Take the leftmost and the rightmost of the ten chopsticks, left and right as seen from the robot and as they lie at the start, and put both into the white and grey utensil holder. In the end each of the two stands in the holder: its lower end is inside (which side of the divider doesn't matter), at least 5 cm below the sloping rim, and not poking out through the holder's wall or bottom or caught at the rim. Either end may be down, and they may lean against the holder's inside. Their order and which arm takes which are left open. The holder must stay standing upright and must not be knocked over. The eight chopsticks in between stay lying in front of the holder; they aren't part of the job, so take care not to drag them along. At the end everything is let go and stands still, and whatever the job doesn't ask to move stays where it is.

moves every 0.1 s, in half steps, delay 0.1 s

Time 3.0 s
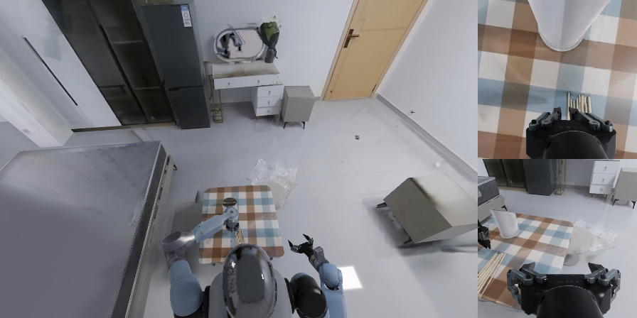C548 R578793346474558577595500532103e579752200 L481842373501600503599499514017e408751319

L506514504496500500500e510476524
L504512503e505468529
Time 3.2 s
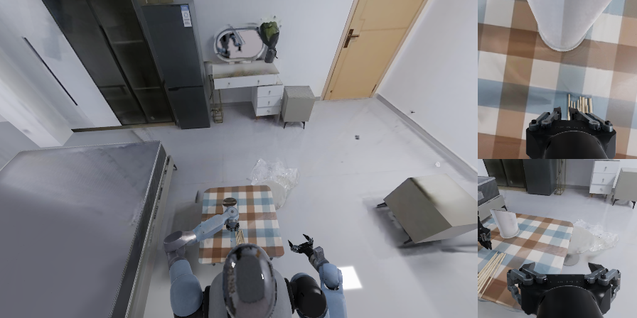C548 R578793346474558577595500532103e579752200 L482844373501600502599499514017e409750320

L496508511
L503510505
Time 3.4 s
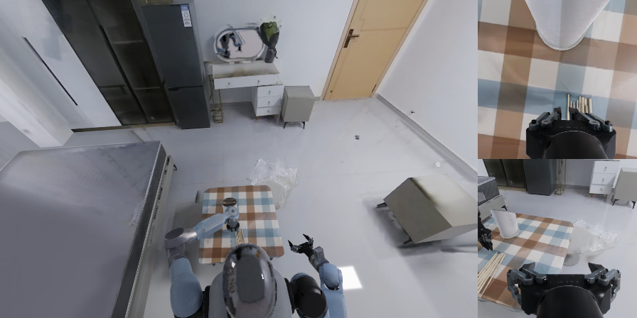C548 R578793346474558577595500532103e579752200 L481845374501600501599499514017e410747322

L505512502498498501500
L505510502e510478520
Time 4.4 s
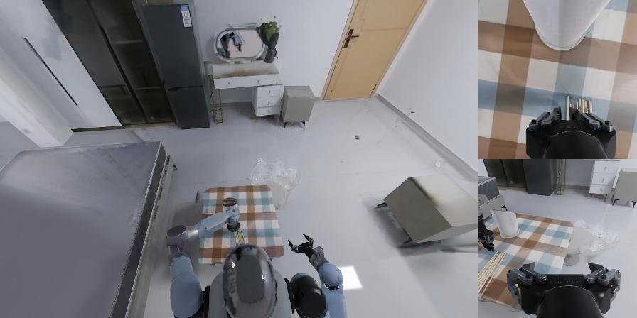C548 R578793346474558577595500532103e579752200 L482848375500600500599500515017e412744326

L499522525
L497524508
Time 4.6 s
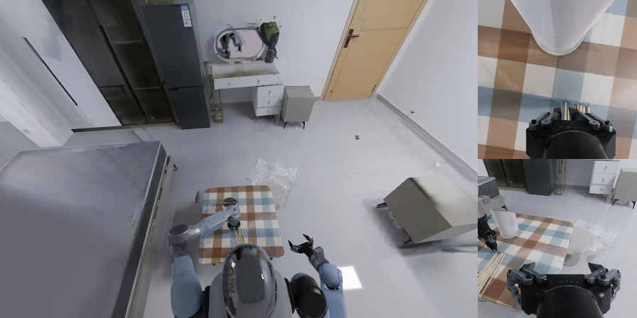C548 R578793346474558577595500532103e579752200 L483850378501600500599499515017e414745326

L497522499e508494507
L499518494e506492508
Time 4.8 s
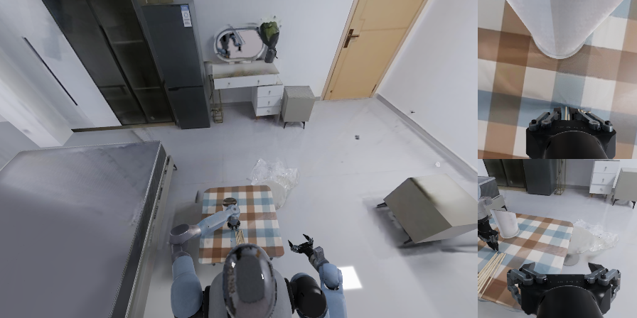C548 R578793346474558577595500532103e579752200 L483852379501600501599499515017e415745327

L494506501
L494500501500498500500
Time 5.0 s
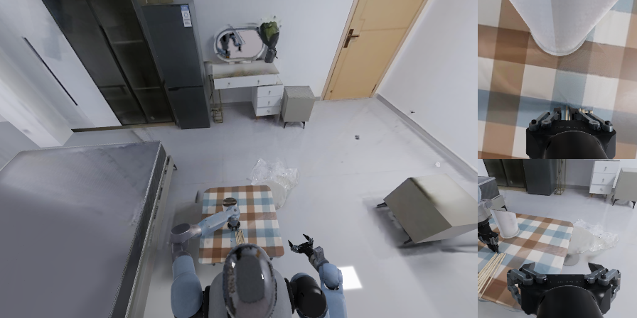C548 R578793346474558577595500532103e579752200 L482854378500600500599500515017e416744327

L490500498500494500495
L486500498500490500495
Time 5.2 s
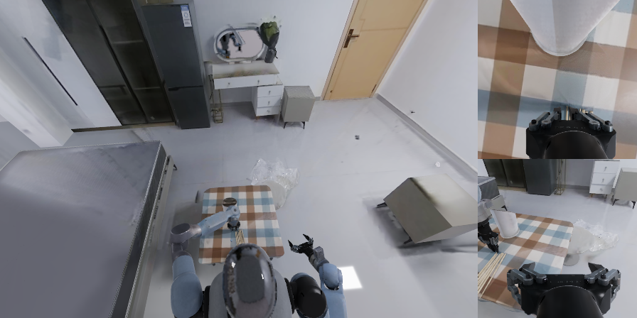C548 R578793346474558577595500532103e579752200 L482854378500600500599500516017e416744327

L491500491500492500494
L498502483
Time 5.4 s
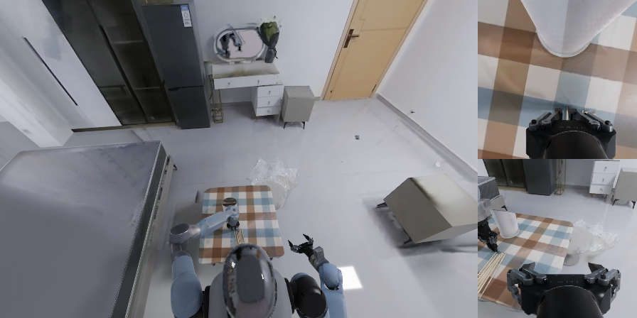C548 R578793346474558577595500532103e579752200 L481853379500600501598500519013e415744327

L502502486497498499489
L499502494497498499490
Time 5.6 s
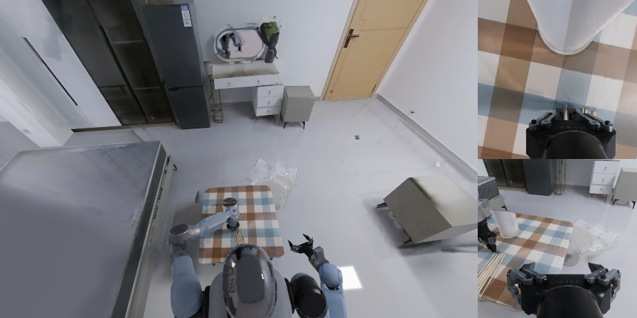C548 R578793346474558577595500532103e579752200 L481853377500600501598499520007e414744327

hold
hold
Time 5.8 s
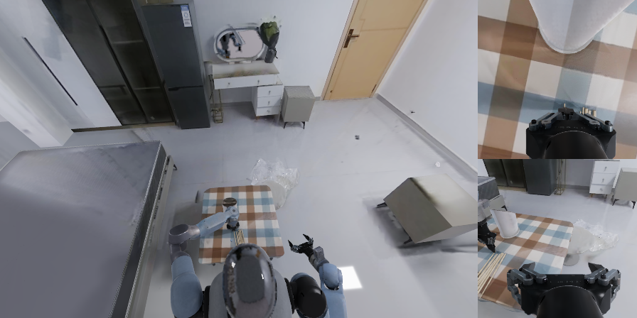C548 R578793346474558577595500532103e579752200 L481853377501600500598499521002e414744326

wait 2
L494492496
L489482496
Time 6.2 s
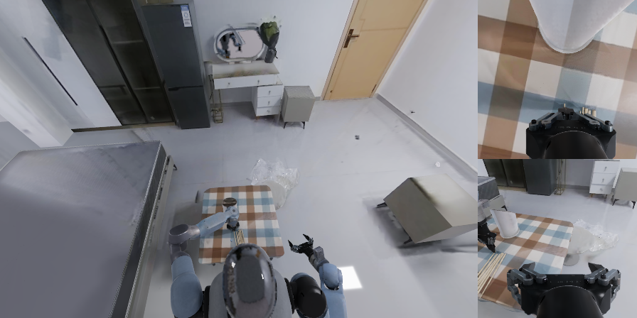C548 R578793346474558577595500532103e579752200 L481853377501600500598499521002e414744326

L494454496
L499430498
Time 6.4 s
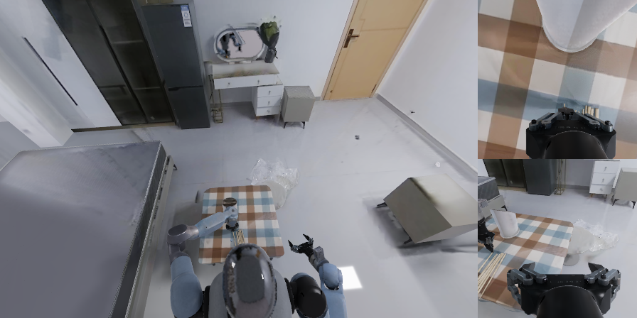C548 R578793346474558577595500532103e579752200 L479851375500600499598500521002e412743326

L504420503
L504420503
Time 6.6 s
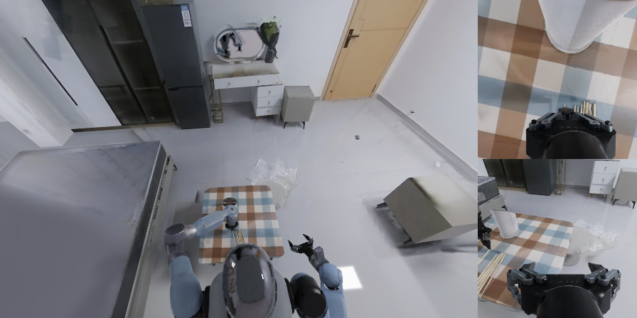C548 R578793346474558577595500532103e579752200 L479844375500600499598500521002e409741326

L504452503
L503482505
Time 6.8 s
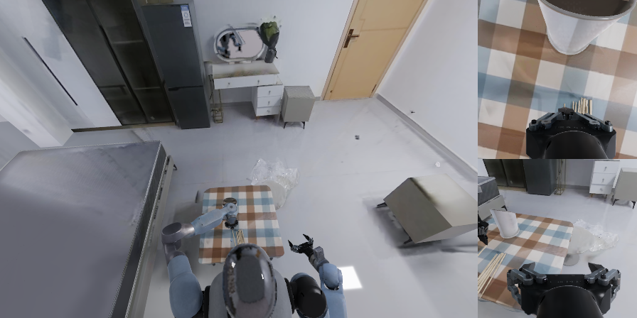C548 R578793346474558577595500532103e579752200 L479837375501600499598500521002e408738326

hold
hold
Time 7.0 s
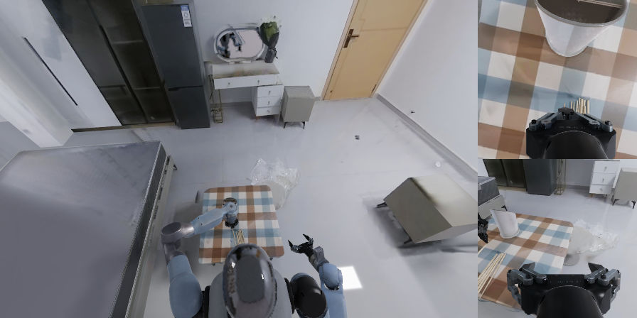C548 R578793346474558577595500532103e579752200 L480836375501600500598499521002e407737326

L499476503510504502499
L497452504519506502499
L503420505527510500499
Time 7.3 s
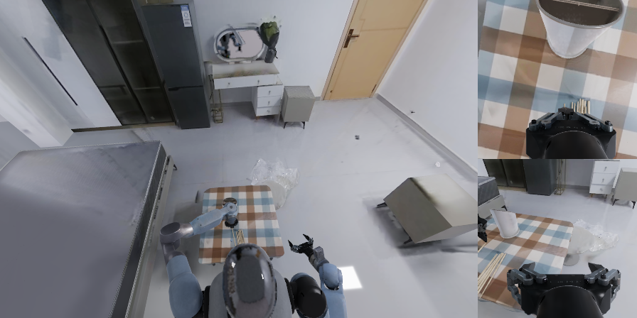C548 R578793346474558577595500532103e579752200 L479833376500600504598499520002e405736326

L505402506533514499499
L508394507535516498499
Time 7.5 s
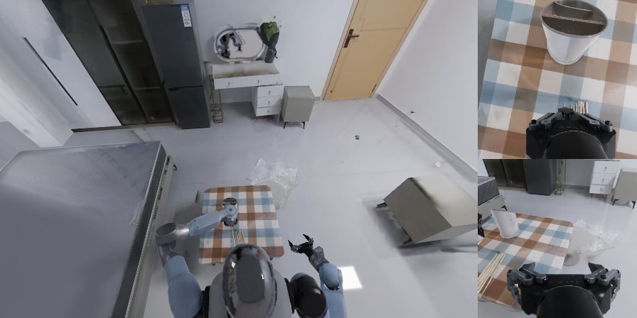C548 R578793346474558577595500532103e579752200 L478825377500599515599498516002e401733324

L507394505535516498499
L508394516536516500499e464446491
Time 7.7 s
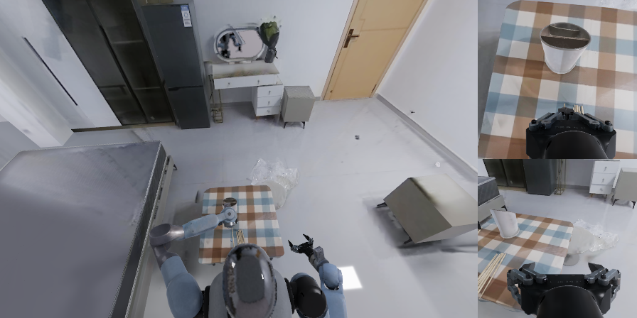C548 R578793346474558577595500532103e579752200 L478815378501596527599496511002e396729322

L509396522536514500499e470446495
L506398538536514500499
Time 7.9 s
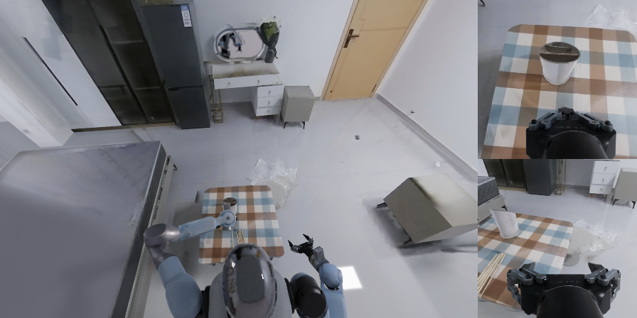C548 R578793346474558577595500532103e579752200 L479804380502592540600495505002e393724321

L506404546536516500499
L506406560536514500499
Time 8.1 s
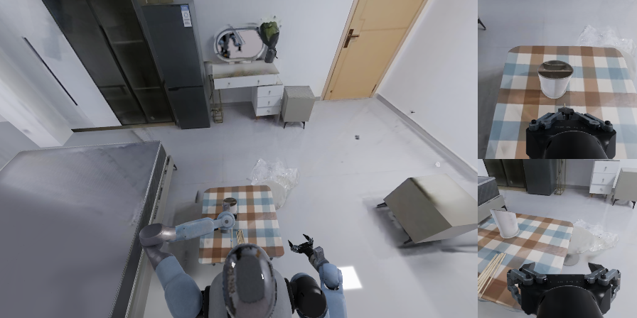C548 R578793346474558577595500532103e579752200 L479794385505586551600495500002e390720320

L507410566534514501499
L507416575533512499499
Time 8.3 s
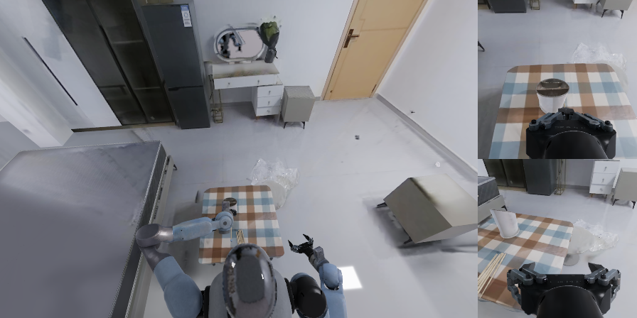C548 R578793346474558577595500532103e579752200 L480784391507578562600496494002e388718319

L505422580531510500499
L503426586530510501499
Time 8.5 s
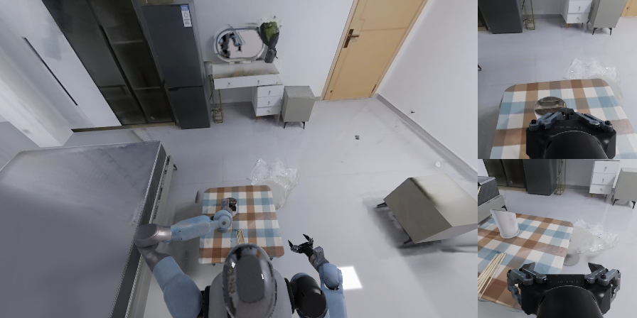C548 R578793346474558577595500532103e579752200 L481776399511570570599496489002e387716319

L502426589530510501499
L499430588532510502499e497506495
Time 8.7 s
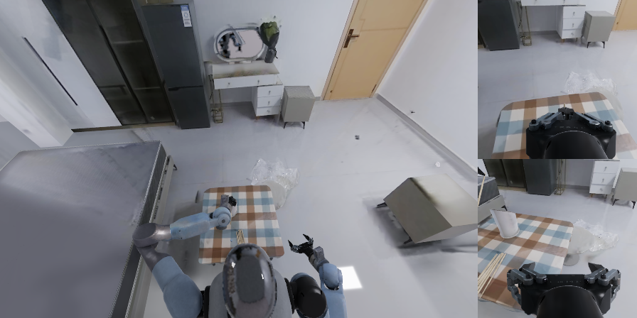C548 R578793346474558577595500532103e579752200 L482768408514562577599498484002e387714319

L501434587532512502499e497514495
L504462570531512500499
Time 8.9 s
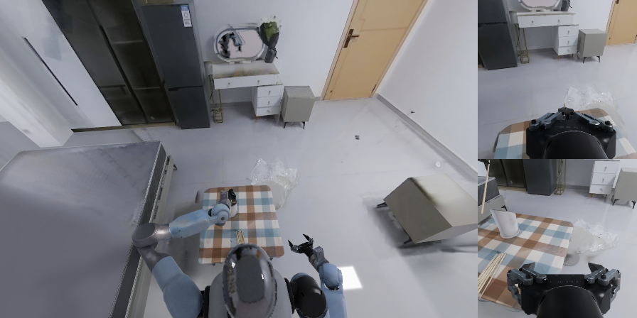C548 R578793346474558577595500532103e579752200 L483760417517552584598501479002e387715318

L505478558533510499499
L510512533531510500499
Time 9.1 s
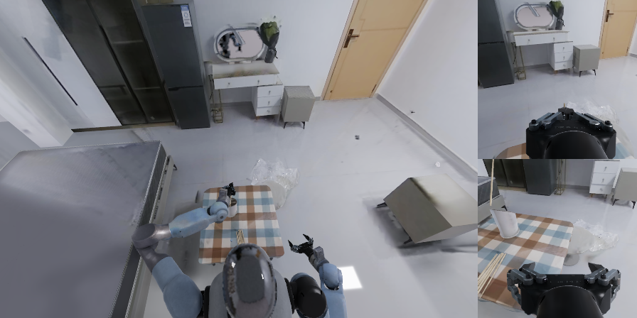C548 R578793346474558577595500532103e579752200 L483754424522540589597504475002e387716318

L512530519532512502499
L513562507526512503499
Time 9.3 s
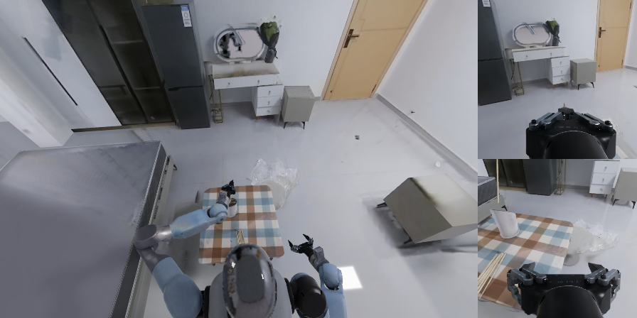C548 R578793346474558577595500532103e579752200 L485754428525527593596507472002e387719317

L510582506521508501499e512566489
L508564503512506501499e512552492
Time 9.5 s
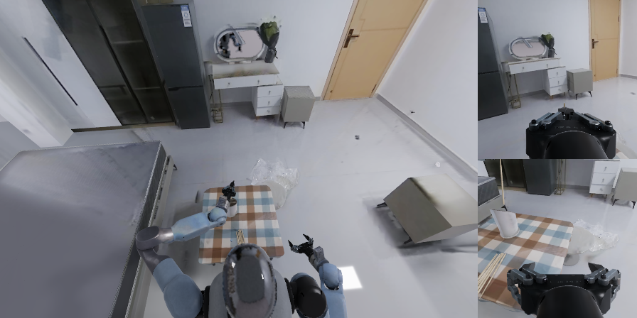C548 R578793346474558577595500532103e579752200 L486759429529518594594511469002e387723316

L501566497
L500562500
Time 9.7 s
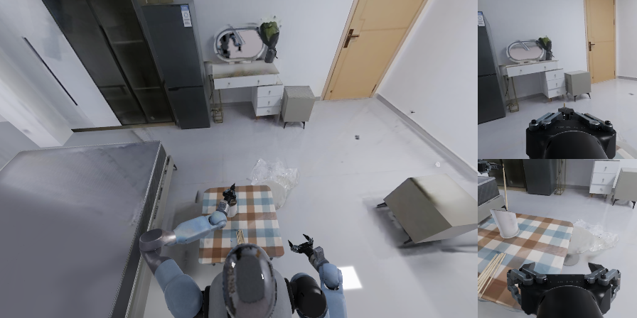C548 R578793346474558577595500532103e579752200 L486766429530515594594512468002e388729315

L501578497
L501576497
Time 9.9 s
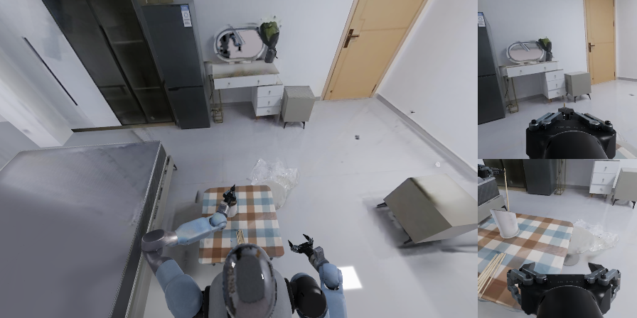C548 R578793346474558577595500532103e579752200 L486772429531514594594512468002e390731315

L501572497e518548491
L501572497e516548487
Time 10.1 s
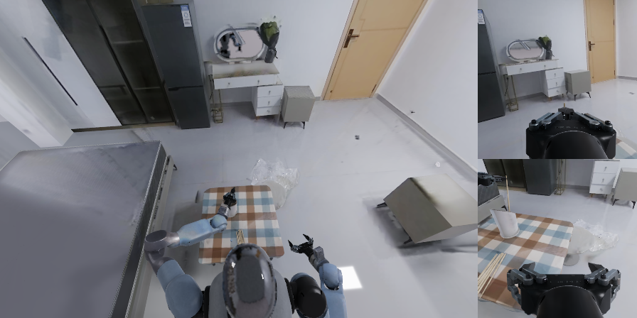C548 R578793346474558577595500532103e579752200 L486779429531514594594512467002e391735315

L497546499
L500532500
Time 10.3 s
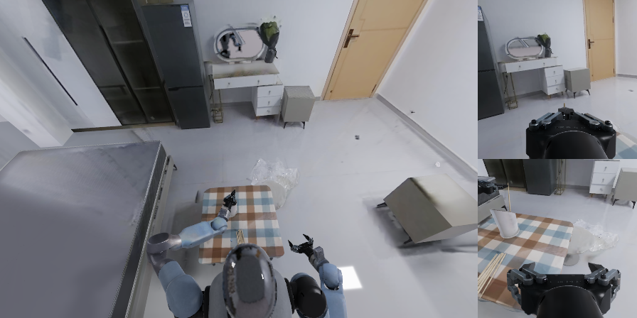C548 R578793346474558577595500532103e579752200 L486786428531515594594512467002e392739314

L504530500
L504536498
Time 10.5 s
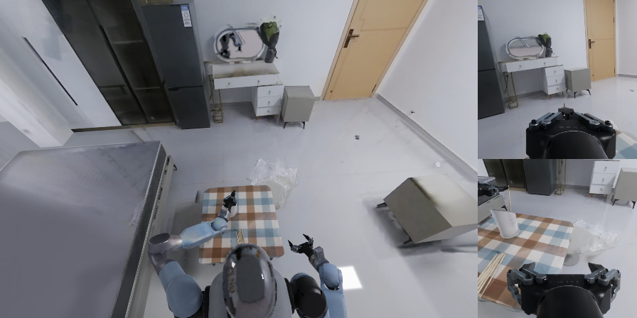C548 R578793346474558577595500532103e579752200 L486788429530515594594512468002e393740314

L502532499
L502518499
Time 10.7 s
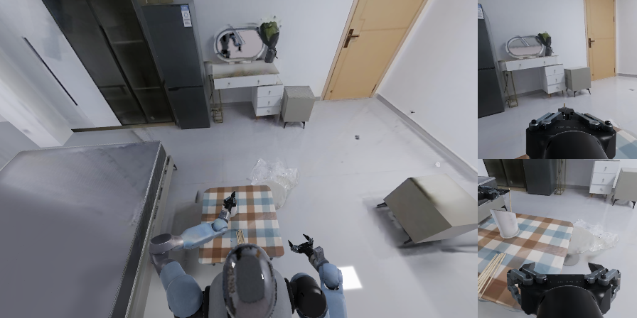C548 R578793346474558577595500532103e579752200 L486791429530515594594512468002e394742314

L504516498
L506514499
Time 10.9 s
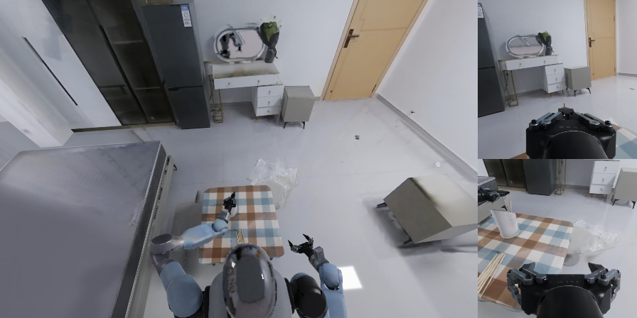C548 R578793346474558577595500532103e579752200 L486793429530515594594512468002e395742314

L505518497
L504516498e505516493
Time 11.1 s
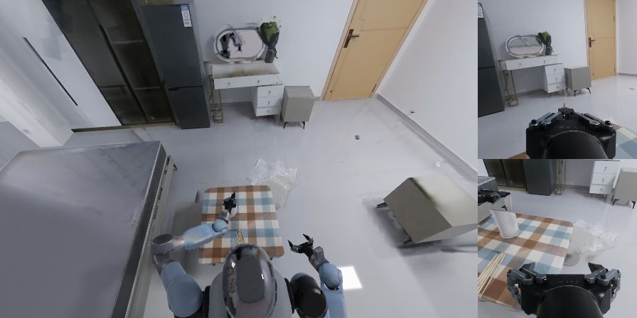C548 R578793346474558577595500532103e579752200 L486794429530515594594512468002e395743314

L504516498e505516493
L502514499
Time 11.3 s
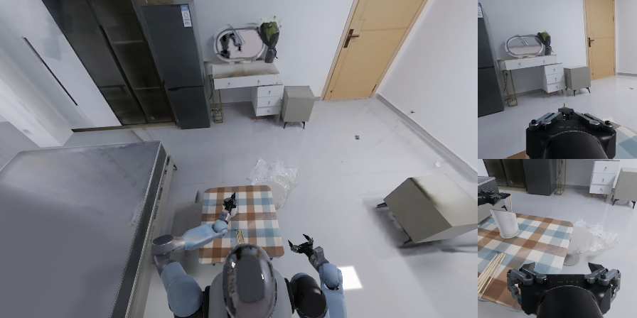C548 R578793346474558577595500532103e579752200 L486796428531515594594512468002e396744313

L503508501
L504504500
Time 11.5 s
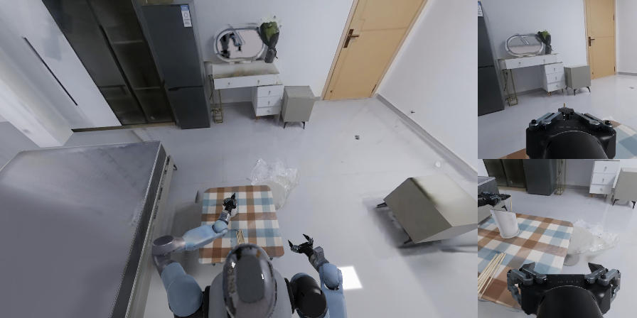C548 R578793346474558577595500532103e579752200 L486797428530515594594512468002e396745313

L504502500
L504500500
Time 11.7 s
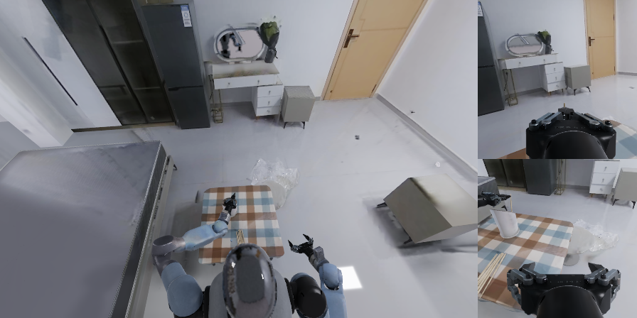C548 R578793346474558577595500532103e579752200 L486798428531515594594512468002e396745313

hold
L504500498
L504500498
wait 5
L500498500500500500515
L500498500500500500515
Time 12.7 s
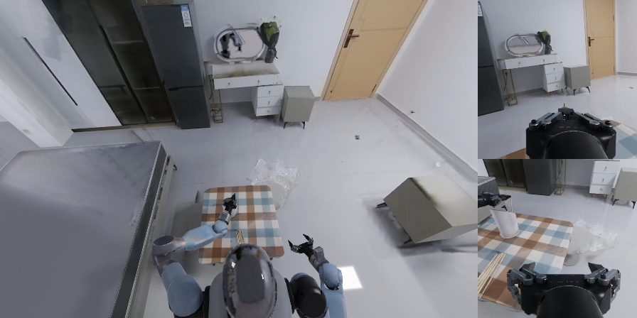C548 R578793346474558577595500532103e579752200 L486798428531515594594512467003e396745313

L499500498500498500512
hold
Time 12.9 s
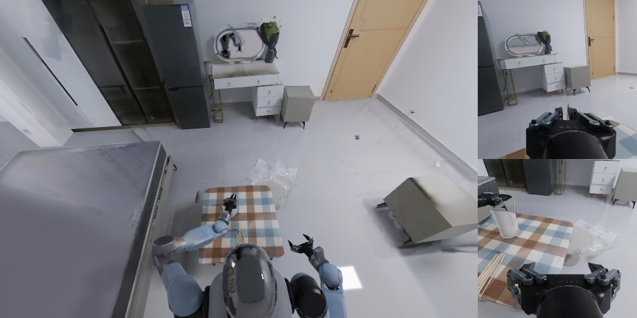C548 R578793346474558577595500532103e579752200 L486798428530515594594512468014e396746313

L495486476491498500500
L486472458482494500500
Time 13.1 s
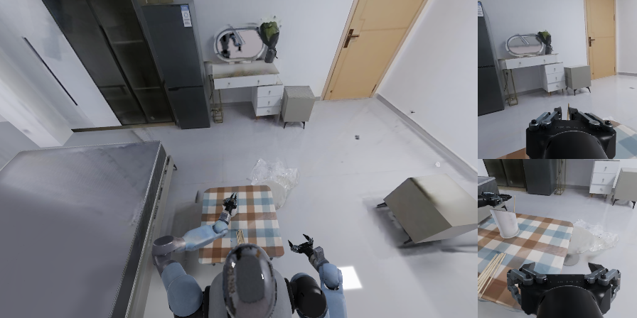C548 R578793346474558577595500532103e579752200 L486798427530517594594512468016e395745312

L492462444479492497500
L504468433477490498500
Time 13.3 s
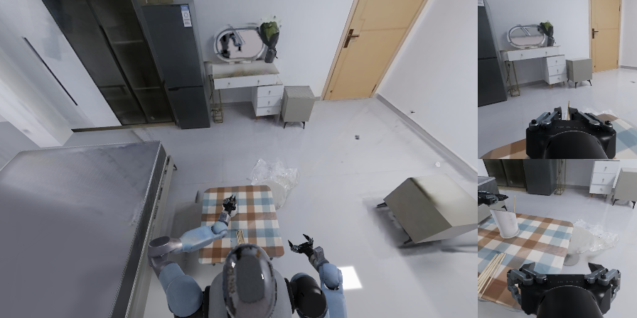C548 R578793346474558577595500532103e579752200 L484796422527524593595509470016e392743311

L509478442481494498500e484500481
L517488444481494498500e495512485
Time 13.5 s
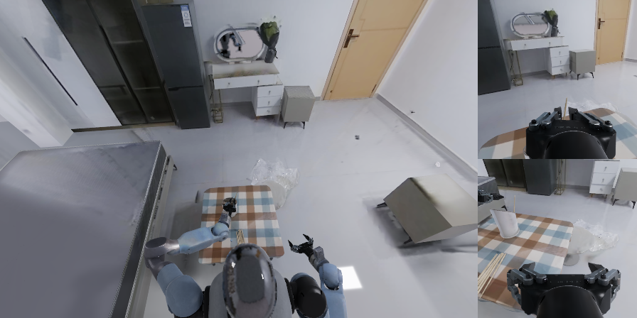C548 R578793346474558577595500532103e579752200 L484793416524532592596507472016e390741309

L515508436475490499500
L524506441479494497500
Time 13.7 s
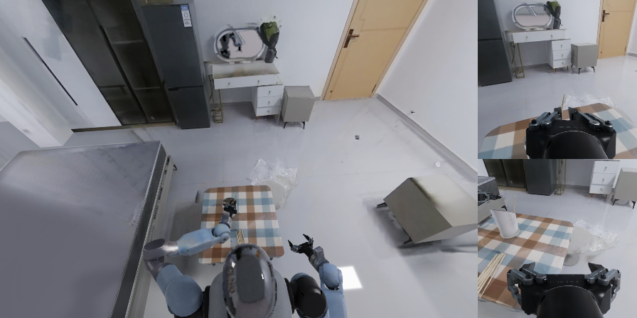C548 R578793346474558577595500532103e579752200 L485794410521539590597505476016e389742308

L527504444479494497500
L525512438475490499500
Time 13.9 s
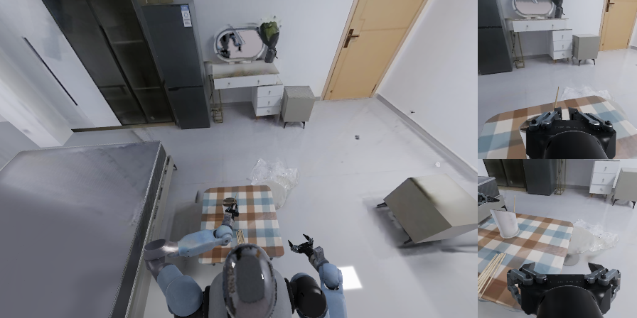C548 R578793346474558577595500532103e579752200 L487795404519546587598502478016e390743308

L527508444479492499500e523530502
L526512444478492500500e526534498
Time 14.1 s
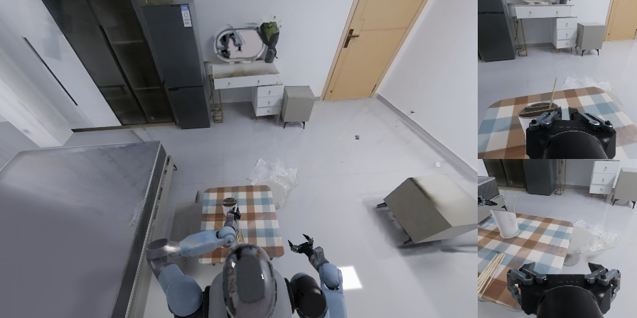C548 R578793346474558577595500532103e579752200 L489796398516554583598500481016e392745309

L522520437472490498500
L522510451481494498500
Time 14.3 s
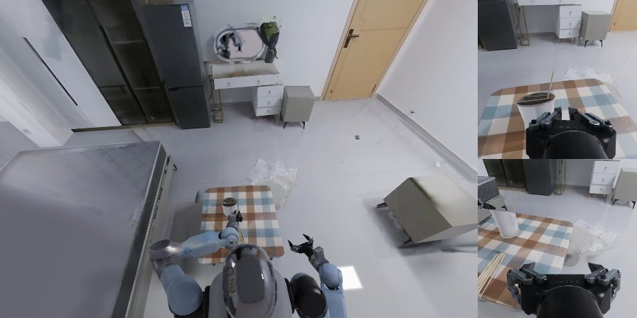C548 R578793346474558577595500532103e579752200 L491798392513562578599498485016e395748309

L519518454479492499500
L519534445469488500500
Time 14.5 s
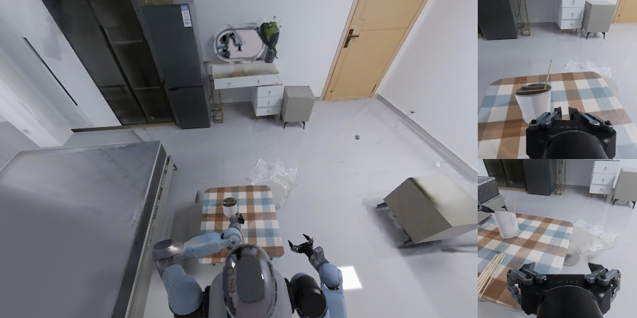C548 R578793346474558577595500532103e579752200 L493800387511567573599497488016e398750310

L517520467479494499500
L510526475482494500500
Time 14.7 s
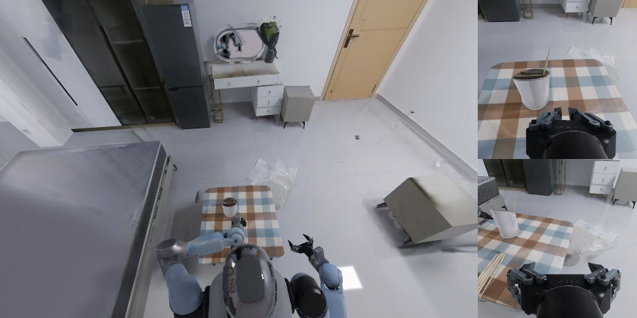C548 R578793346474558577595500532103e579752200 L496803382509574566600495492016e402753312

L508548462471488501500
L513560464464486500500
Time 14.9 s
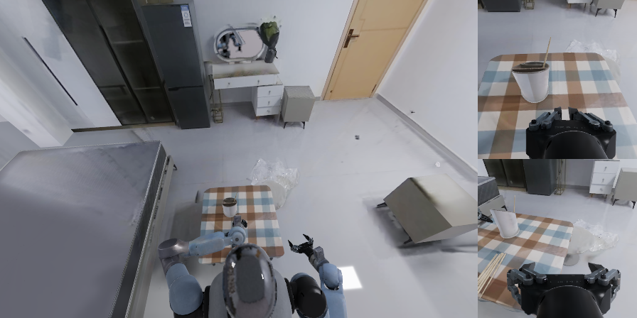C548 R578793346474558577595500532103e579752200 L497806378507580560600495495016e404754313

L508564476464486500500
L499568489469486500500
